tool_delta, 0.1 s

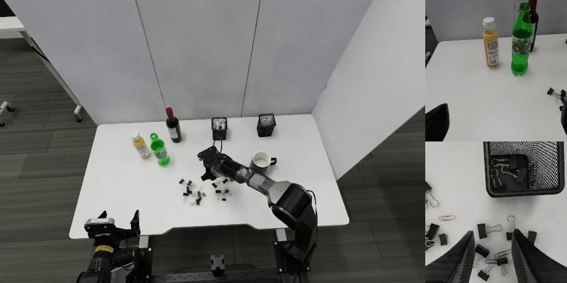R -9 915 416, -13 94 31, 86 -5 51, 33. L -320 771 199, -4 46 88, 100 4 3, 99. Camera 1040, -2 85 53, 100 2 0

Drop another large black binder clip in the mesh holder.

R457486516490493543501 L500500500
